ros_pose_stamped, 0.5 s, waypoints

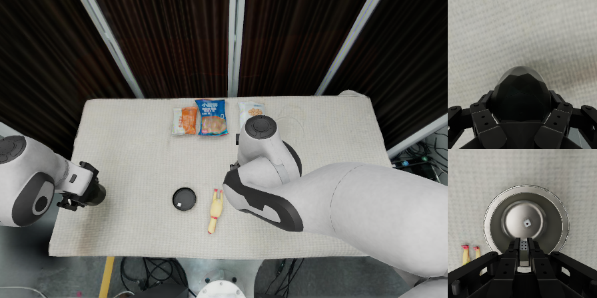R 475 -35 77, -1 -2 -100, 12 -99 2, 10. L 361 462 102, 0 -1 -100, -99 17 0, 68. Camera 205 28 878, 41 3 -91, 10 -99 1
right_pose: {position: {x: 0.4753, y: -0.0352, z: 0.0767}, orientation: {x: 0.998, y: 0.058, z: -0.008, w: 0.010}}
right_gripper: {position: 0.0098}
left_pose: {position: {x: 0.3608, y: 0.4621, z: 0.1023}, orientation: {x: 0.646, y: -0.763, z: 0.002, w: 0.002}}
left_gripper: {position: 0.0681}

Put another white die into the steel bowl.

right_pose: {position: {x: 0.4826, y: -0.0302, z: 0.0378}, orientation: {x: 0.997, y: 0.076, z: -0.001, w: 0.003}}
right_gripper: {position: 0.0232}
left_pose: {position: {x: 0.3607, y: 0.4622, z: 0.1022}, orientation: {x: 0.646, y: -0.764, z: 0.001, w: 0.002}}
left_gripper: {position: 0.0281}
